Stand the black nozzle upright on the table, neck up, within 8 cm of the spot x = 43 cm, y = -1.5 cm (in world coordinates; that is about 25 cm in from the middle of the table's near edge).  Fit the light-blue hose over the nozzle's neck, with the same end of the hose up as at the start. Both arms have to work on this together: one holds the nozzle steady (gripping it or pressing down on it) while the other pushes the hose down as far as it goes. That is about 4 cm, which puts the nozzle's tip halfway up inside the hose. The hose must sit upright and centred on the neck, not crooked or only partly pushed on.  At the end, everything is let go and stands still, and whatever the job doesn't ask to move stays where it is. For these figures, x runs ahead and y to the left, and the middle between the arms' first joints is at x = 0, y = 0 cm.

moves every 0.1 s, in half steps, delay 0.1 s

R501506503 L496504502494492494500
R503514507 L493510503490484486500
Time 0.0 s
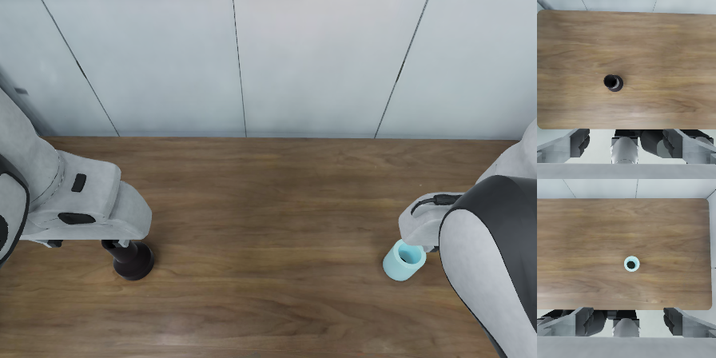C557 R564613296500600502600500499078e560560175 L438614298502600499600498499079e436559179

R504526512 L487518506483474478500
R505536518 L482524510476466471500
R508548521 L480528513471462467500
R509554523 L479528518468460465500
R511556524 L480528520468458465500
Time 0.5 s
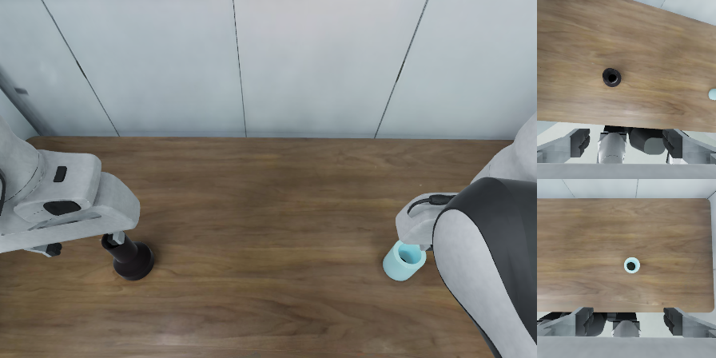C557 R564617298500600502600500499078e560559177 L434619298519598492597483518079e435557184

R511556524 L479526522468458465500
R513556525 L479524522468458465500
R514554523 L479524522468460465500
R516554524 L479524522468460465500
R516554524 L478524524468460465500
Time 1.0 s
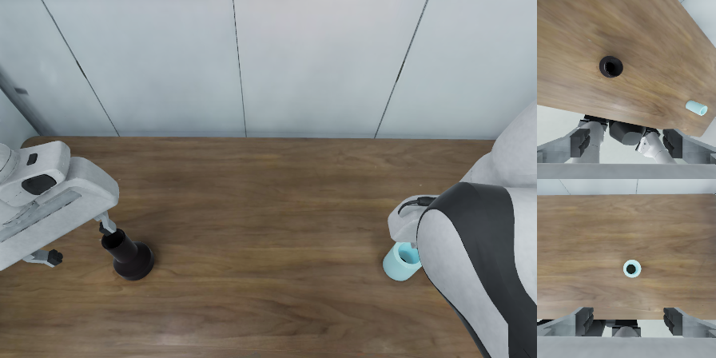C557 R565625302500600502600500498078e560556182 L430624301542590484584469544079e434553194

R517556522 L478524524468460465500
R517556522 L476524523468460465500
R517556522498498499500 L476524523468462465500
R517556522 L476524523468462465500
R517556522 L475522524468462465500
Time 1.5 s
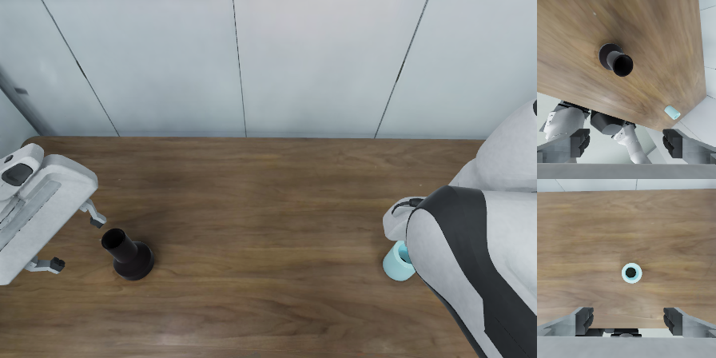C557 R566633305500600502600500498078e561554187 L426630303563576484563463568079e431551205

R518556523 L475524524469462464500
R518556523 L474524526469462464500
R517556522 L474524526469462464500
R518556521 L474524526469462464500
R516556520498496499500 L472524525469462464500
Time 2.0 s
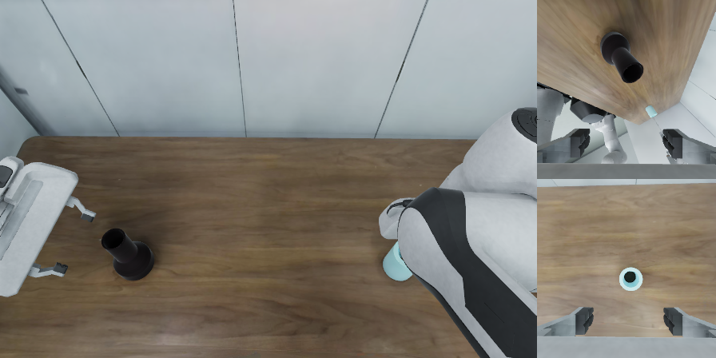C557 R567641309500600501600501498078e561552194 L422635306580559491536465586079e428551216

R517556518 L472524525469462464500
R517558518 L470526526470462465500
R515558517 L470526526470462465500
R514560516 L470526526470462465500
R513558513 L472526525470464465500
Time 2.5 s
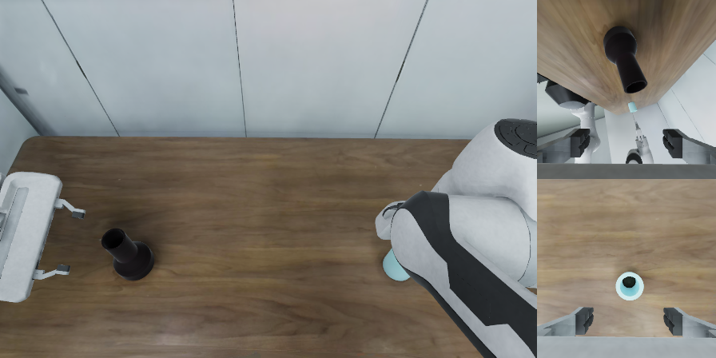C557 R568649312499600501600501498078e561551202 L418640309591541504507475597079e425552225

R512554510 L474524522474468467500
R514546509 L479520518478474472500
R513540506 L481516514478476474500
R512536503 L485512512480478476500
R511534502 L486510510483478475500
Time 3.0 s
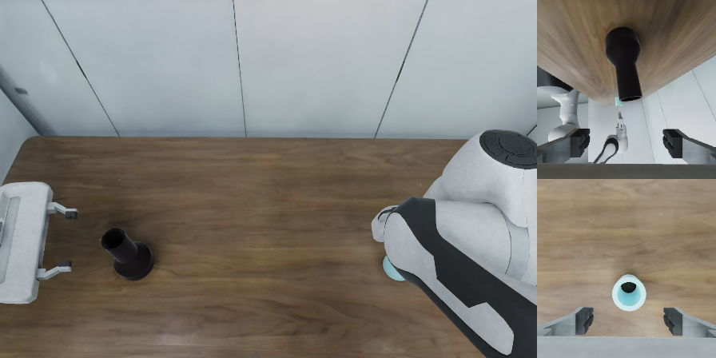C557 R568655314499600501600501498078e562550207 L414644312594528517487487598079e422553232

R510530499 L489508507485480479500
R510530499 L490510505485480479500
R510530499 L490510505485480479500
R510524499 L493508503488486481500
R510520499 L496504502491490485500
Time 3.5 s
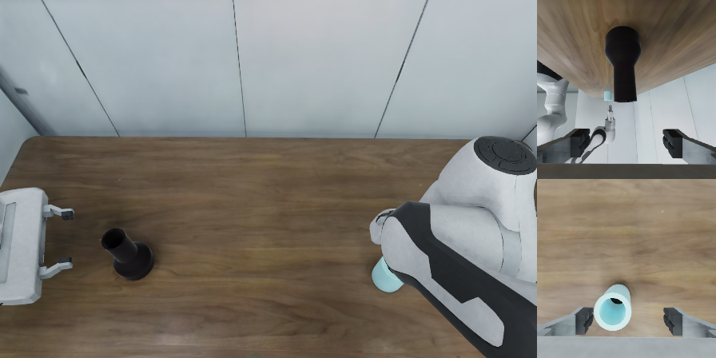C557 R568659314499600501600501498078e562550210 L412645314594521526475496597079e421554235

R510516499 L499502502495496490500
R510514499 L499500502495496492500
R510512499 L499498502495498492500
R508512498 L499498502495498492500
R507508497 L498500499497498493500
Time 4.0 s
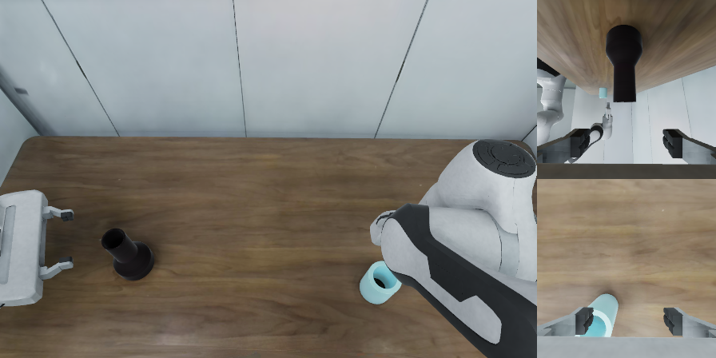C557 R569660314500600501600500499078e562550211 L412645314595519527473499596079e420554235

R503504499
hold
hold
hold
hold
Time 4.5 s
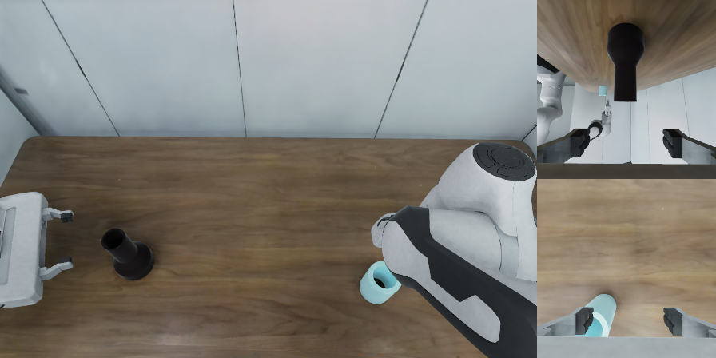C557 R570661314500600501600500499078e562550211 L412646314595517527472500596079e420555237

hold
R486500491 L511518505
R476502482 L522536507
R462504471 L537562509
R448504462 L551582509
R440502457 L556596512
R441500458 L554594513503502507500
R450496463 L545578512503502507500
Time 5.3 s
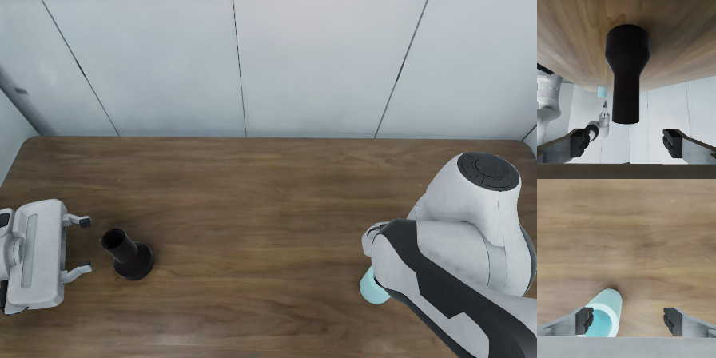C557 R564663310501600499600499502078e561550208 L418656315595515527472503596079e419557243

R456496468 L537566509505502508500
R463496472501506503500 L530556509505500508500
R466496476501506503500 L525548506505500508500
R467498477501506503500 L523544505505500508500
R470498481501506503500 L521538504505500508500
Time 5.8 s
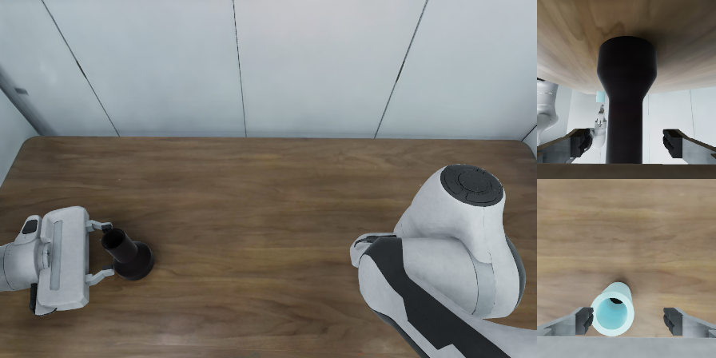C557 R559663306501600500600499502078e561551204 L423665317595514527472503596079e419560250

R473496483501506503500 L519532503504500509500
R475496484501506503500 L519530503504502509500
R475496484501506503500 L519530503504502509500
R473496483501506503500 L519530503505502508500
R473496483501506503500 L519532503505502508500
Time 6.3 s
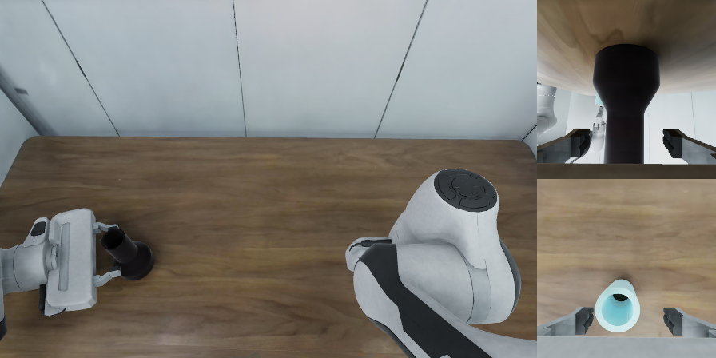C557 R557663304501600500600499502078e561551203 L424668317595514527472503596079e419561253

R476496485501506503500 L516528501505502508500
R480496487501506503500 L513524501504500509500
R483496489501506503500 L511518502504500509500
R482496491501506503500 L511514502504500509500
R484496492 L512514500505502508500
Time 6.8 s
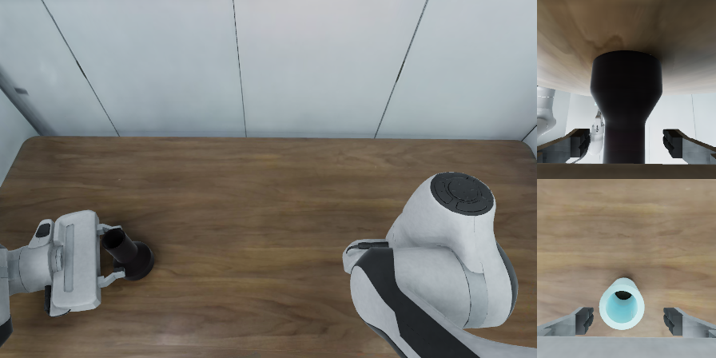C557 R556663303501600500600499501078e560551202 L425669317595514528472503596079e419562254

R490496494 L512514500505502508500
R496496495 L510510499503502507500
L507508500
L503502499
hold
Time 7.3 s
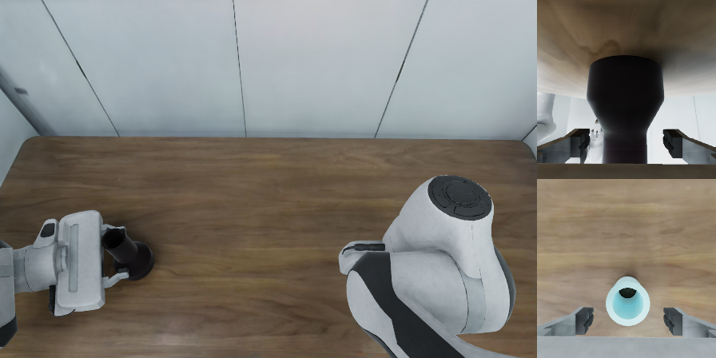C557 R554663303500600501600500500078e560551200 L427671318595517527473500596079e420562254

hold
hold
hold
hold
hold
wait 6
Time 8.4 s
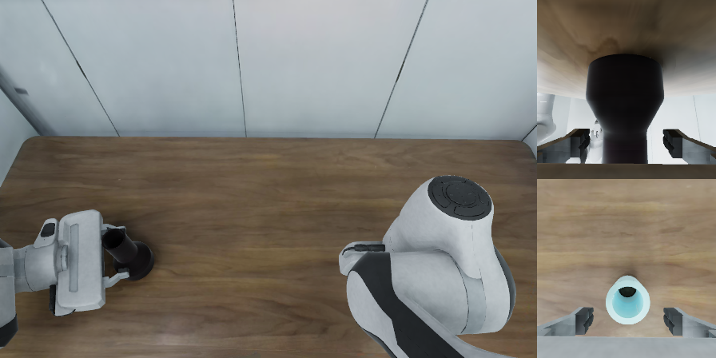C557 R554663302500600500600500500078e560551201 L427671317595517527473500596079e420562254

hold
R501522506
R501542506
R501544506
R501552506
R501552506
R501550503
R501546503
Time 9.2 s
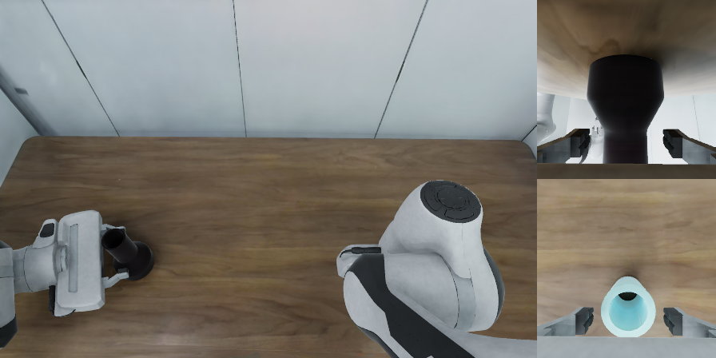C557 R554670303500600498600500500078e560550207 L426671317595517527473500596079e420562254

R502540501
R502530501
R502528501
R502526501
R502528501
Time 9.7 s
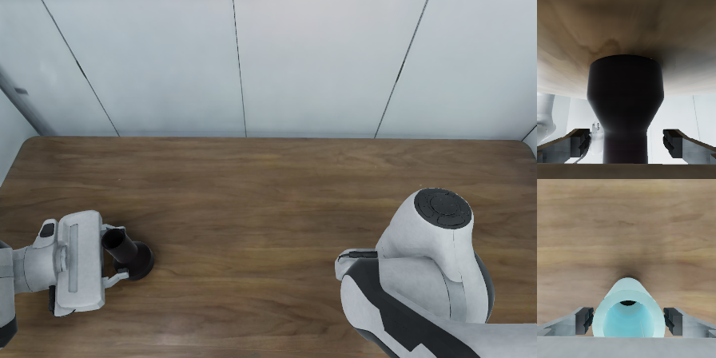C557 R554674303500600498600500500078e560550212 L426671317595517527473500596079e420562254

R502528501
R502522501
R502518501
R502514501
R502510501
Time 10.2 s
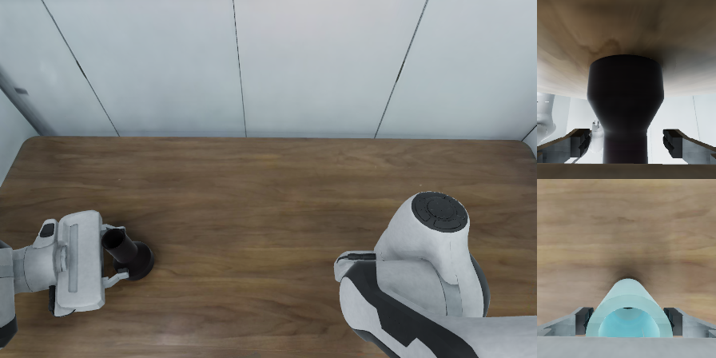C557 R554676303500600498600500500078e560550214 L426671317595517527473500596079e420562254

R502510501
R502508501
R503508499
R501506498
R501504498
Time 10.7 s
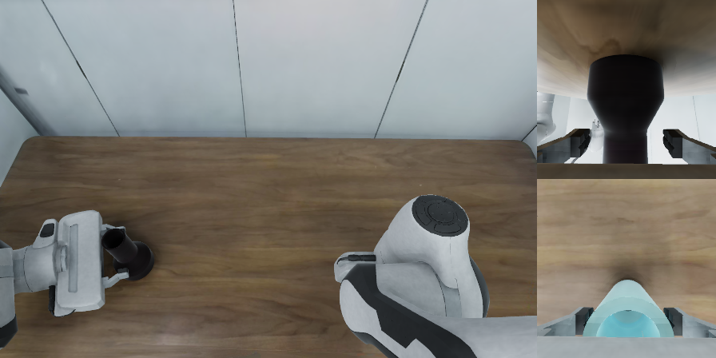C557 R554677303500600500600500499078e560550214 L426671317595517527472500596079e420562254

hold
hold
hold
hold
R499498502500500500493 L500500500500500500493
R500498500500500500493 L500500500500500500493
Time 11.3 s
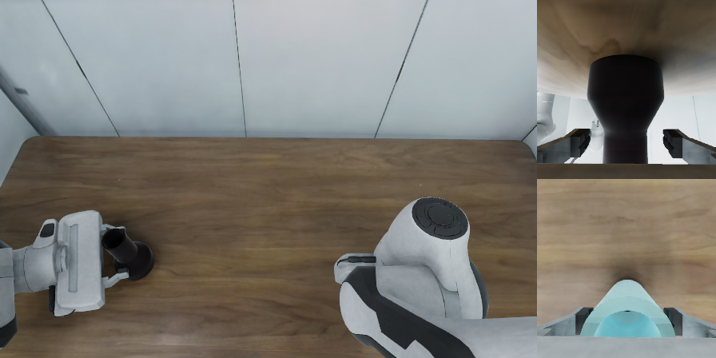C557 R554678303500600500600500499073e560550215 L426671317595517527472500596073e420562254

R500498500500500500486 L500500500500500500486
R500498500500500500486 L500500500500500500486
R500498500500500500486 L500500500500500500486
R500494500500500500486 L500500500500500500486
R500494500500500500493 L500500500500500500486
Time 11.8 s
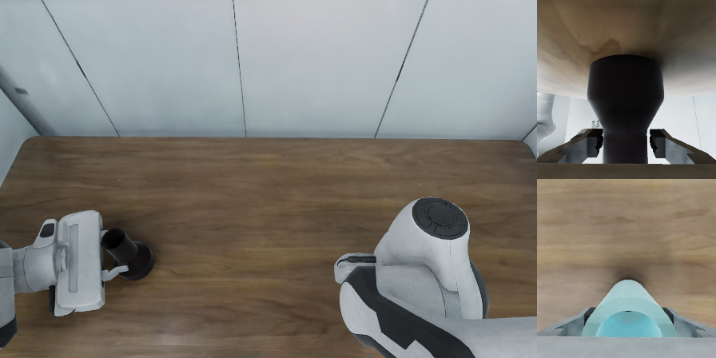C557 R554677303500600500600500499063e560550214 L426671317595517527472500596043e420562254

R500494500500500500493 L500500500500500500486
R500494500500500500493 L501502498500500500493
R500494500 L501502498500500500493
R500482500 L504484500500500500493
R500470500 L507468500
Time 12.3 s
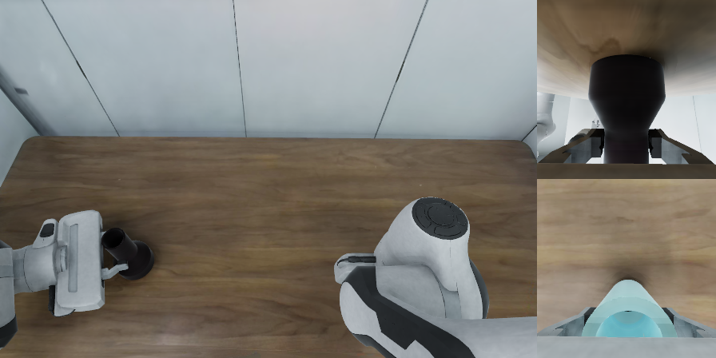C557 R554677303500600500600500499063e560550213 L426671317595517527472500596043e420561253

R494452498502494501490 L538460500500506500490
R489438498503486502490 L567458499502512501490
R488446497503486502490 L567470499502512501490
R479448496503484502490 L581484499501514503490
R470452495503482502490 L585494500499516502490
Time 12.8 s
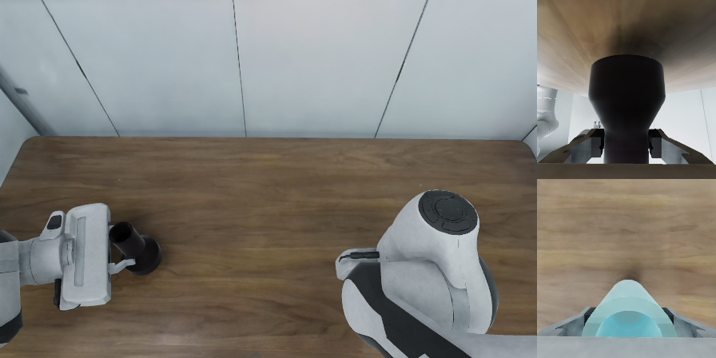C557 R554670304500600504600500504063e560550207 L434665318596517522478500597043e423559250

R463452495504478505490 L596498502499516502490
R467462496502482504490 L576500503500512500490
R462464497501482506490 L578498507500512500490
R457464497501480506490 L583498507500512500490
R451462500503478507490 L593498509500512500490
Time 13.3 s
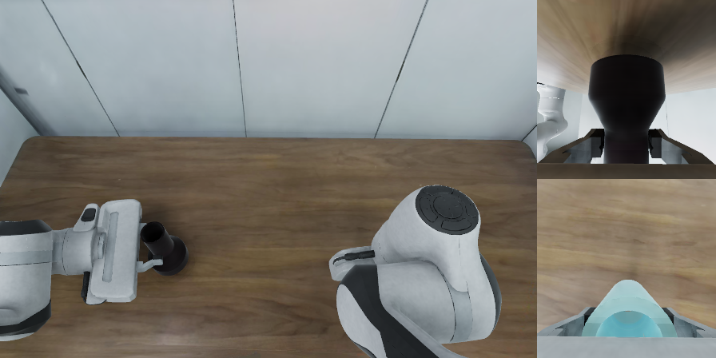C557 R549663304500600508599499515063e561551200 L449665318598517511489500599043e427558250

R456468498500484507490 L576498508500508500490
R454468497500484507490 L580498508500510500490
R452468498502482508490 L583498507500512500490
R446466499502478508490 L592498508500514500490
R454472497500482507490 L575498509500510500490
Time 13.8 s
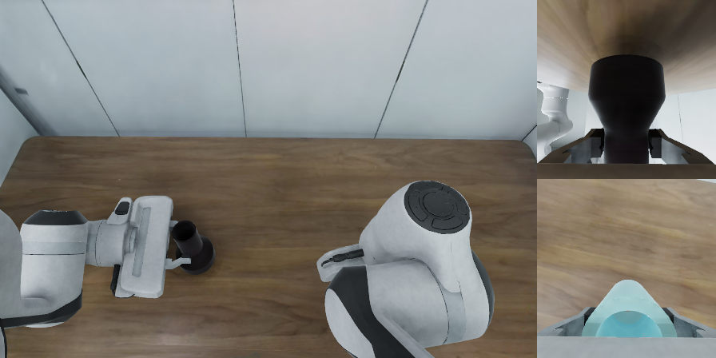C557 R542658305498599511597499525063e562552197 L464665318598517502498500600043e431558250

R454470497500482507490 L579498514500510500490
R453468496502482508490 L581498518502512501490
R447464497502478508490 L591498520502514501490
R456470496500482507490 L575500519500512500490
R454470497501482506490 L580502520501512498490
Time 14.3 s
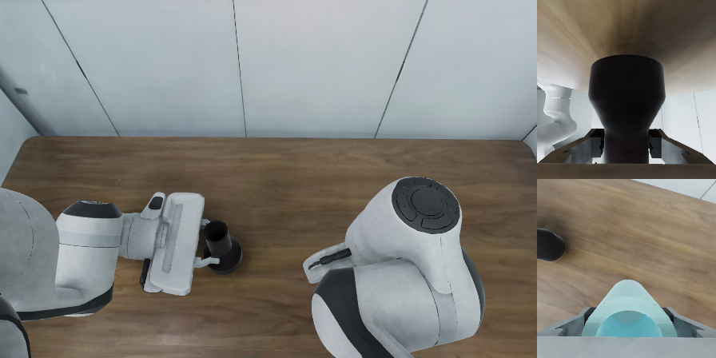C557 R535653306495599515594499535063e563552195 L479664318598518493507500600043e435558251

R452468498501482506490 L584506520501512498490
R446466499502478508490 L595510522501514498490
R454472497500482507490 L579512521498512499490
R453470496500482507490 L580514522498514499490
R453470496500480507490 L575516524498514499490
